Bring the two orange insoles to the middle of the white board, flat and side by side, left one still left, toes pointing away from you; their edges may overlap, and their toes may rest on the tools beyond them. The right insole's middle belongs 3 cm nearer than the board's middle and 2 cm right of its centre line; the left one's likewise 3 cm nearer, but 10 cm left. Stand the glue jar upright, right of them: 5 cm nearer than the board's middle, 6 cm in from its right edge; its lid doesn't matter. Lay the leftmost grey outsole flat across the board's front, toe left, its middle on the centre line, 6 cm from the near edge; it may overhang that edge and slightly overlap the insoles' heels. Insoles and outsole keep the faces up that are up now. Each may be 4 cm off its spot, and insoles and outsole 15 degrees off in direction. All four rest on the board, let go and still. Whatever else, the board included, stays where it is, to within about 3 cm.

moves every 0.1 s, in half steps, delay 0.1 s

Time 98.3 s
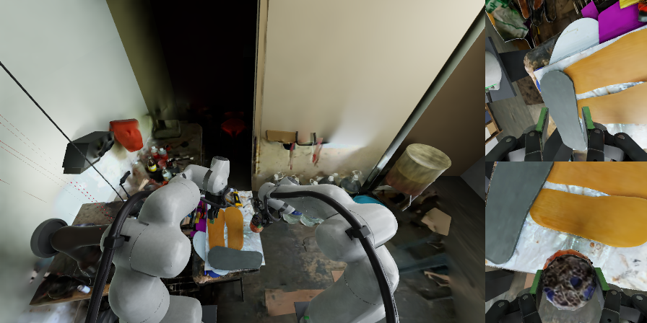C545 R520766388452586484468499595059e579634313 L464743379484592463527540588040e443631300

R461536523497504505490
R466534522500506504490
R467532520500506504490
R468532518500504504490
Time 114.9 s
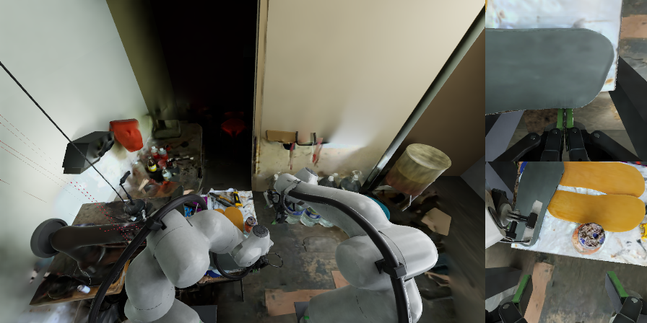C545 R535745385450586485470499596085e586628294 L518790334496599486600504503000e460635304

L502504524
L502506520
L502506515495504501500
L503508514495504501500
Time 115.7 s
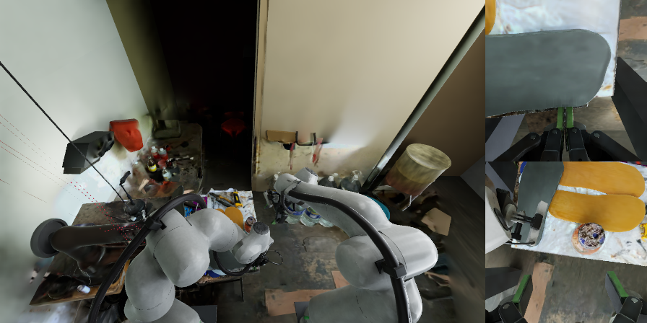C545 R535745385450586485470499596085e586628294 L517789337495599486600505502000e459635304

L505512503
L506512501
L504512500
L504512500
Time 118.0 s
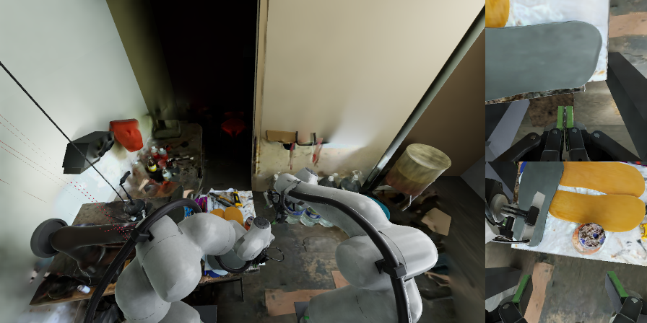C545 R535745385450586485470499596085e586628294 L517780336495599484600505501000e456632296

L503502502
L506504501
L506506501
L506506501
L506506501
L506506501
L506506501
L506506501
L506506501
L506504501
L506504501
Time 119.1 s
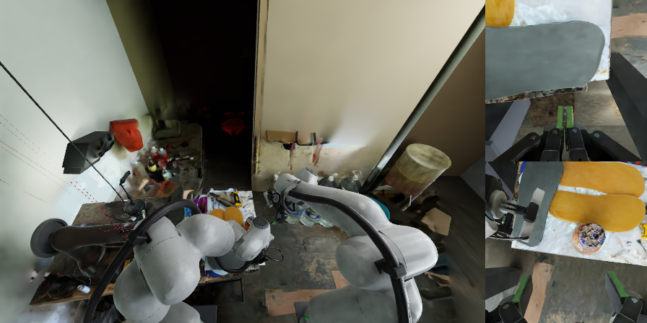C545 R535745385450586485470499596085e586628294 L517780336495599485600505501000e456631295

L505502503
L503502502
hold
hold
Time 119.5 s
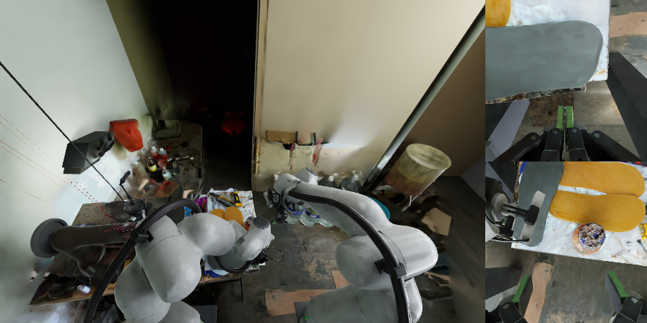C545 R535745385450586485470499596085e586628294 L517781336495599484600505501000e456631296

L493484503500500500540
L486470503501500498540
L473434502502500501540
L455398501502500501540
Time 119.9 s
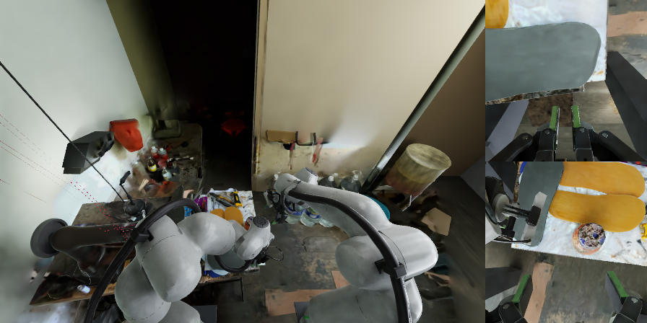C545 R535745385450586485470499596085e586628294 L518780337496598483600504501020e455631295

L435366503505500503540
L421348507508500502540
L405346511510498503537
L394354509510498503526
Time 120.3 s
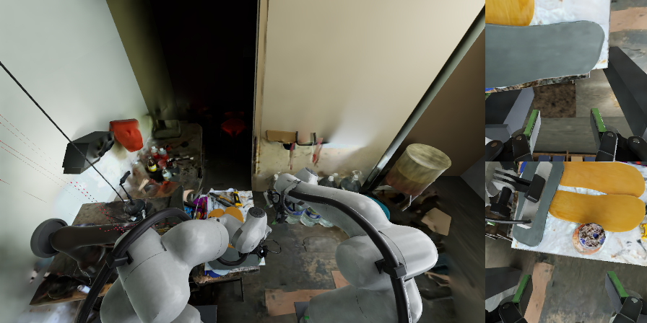C545 R535745385450586485470499596085e586628294 L512765339496598481600504501066e450628283

L389370506509498501514
L393382504507498500500
L412408499
L430430493
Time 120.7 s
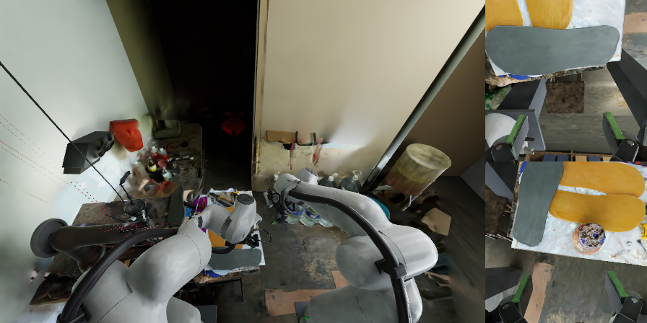C545 R535745385450586485470499596085e586628294 L499746342495598483600505501086e443628265

L453460488
L469480486
L476492486
L479494485
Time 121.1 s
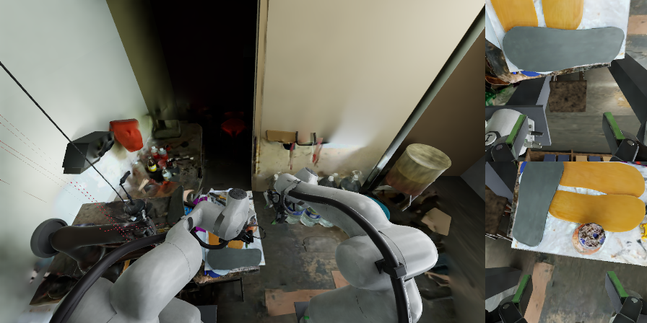C545 R535745385450586485470499596085e586628294 L495740343496599484600504501086e440629258

L480494486
L482492487
L484492488
L487490490
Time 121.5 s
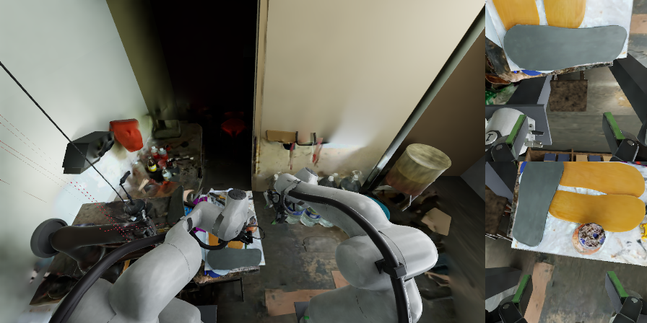C545 R535745385450586485470499596085e586628294 L494740342495599484600505501086e440629257

L492492493
L498496496
hold
L505502499
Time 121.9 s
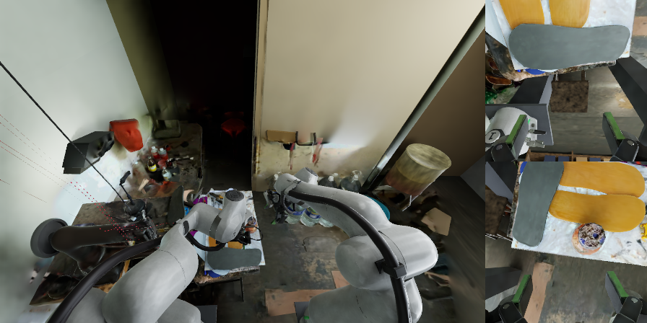C545 R535745385450586485470499596085e586628294 L492739341495599485600505502086e438630254

L504504500
L504504500
L503504502
L503504502
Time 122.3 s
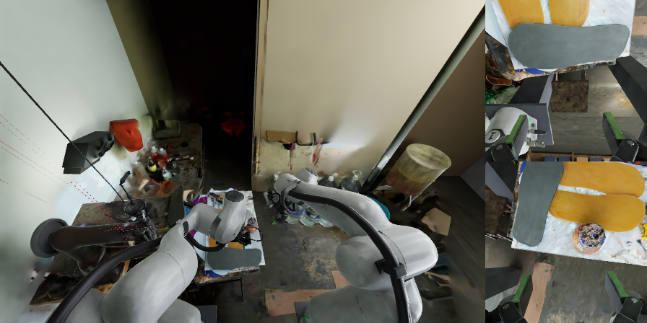C545 R535745385450586485470499596085e586628294 L492739341495599485600505501086e438630254

L503504502
L503504502
L503504502
L503504502
L503504502
L503504502
L505502503
L504500505
L504498505
L504496505
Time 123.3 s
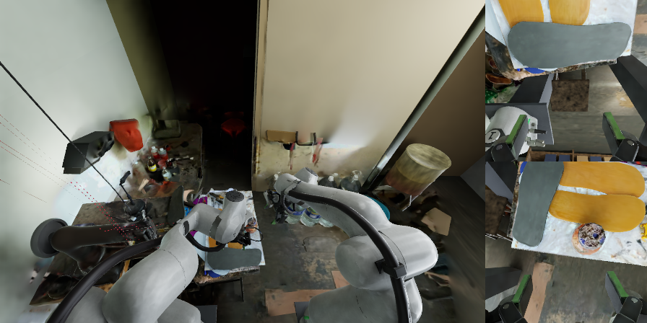C545 R535745385450586485470499596085e586628294 L492740341495599484600505501086e438630254

L506496506
L504496505
L502498504
hold
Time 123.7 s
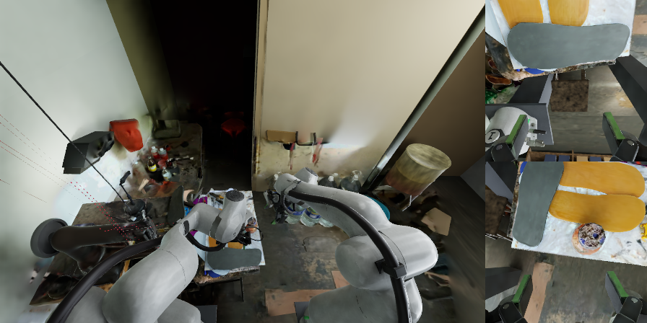C545 R535745385450586485470499596085e586628294 L492739341495599485600505501086e438629254

hold
hold
hold
hold
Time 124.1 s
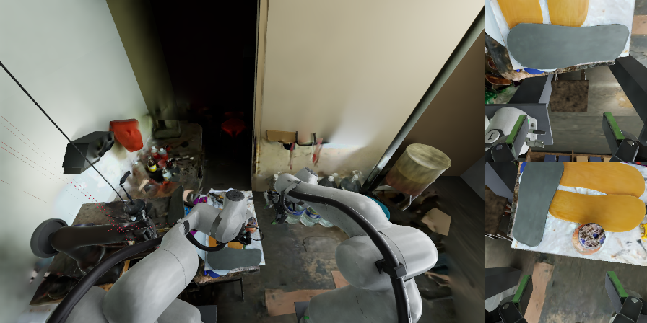C545 R535745385450586485470499596085e586628294 L492739341496599485600505501086e438629255

hold
hold
hold
hold
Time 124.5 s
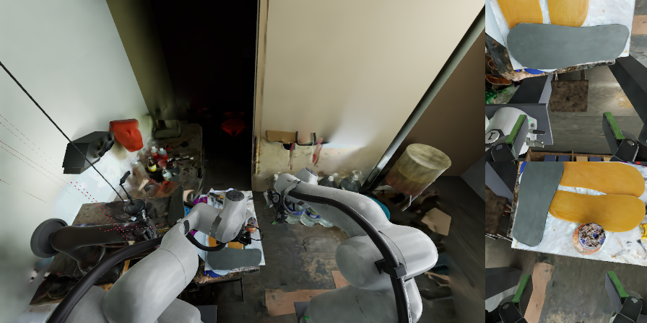C545 R535745385450586485470499596085e586628294 L492739341496599485600505501086e438629255

hold
hold
hold
hold
